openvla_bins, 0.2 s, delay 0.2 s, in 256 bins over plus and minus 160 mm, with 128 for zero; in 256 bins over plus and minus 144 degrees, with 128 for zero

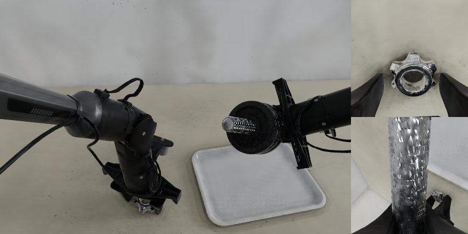R 162 30 478, -70 30 65, 16 95 -27, 21. L -67 179 510, 1 76 65, 91 26 -32, 66. Camera 487, -2 -75 -66

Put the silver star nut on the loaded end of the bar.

128 128 128 128 128 128 0 128 128 128 128 128 128 158
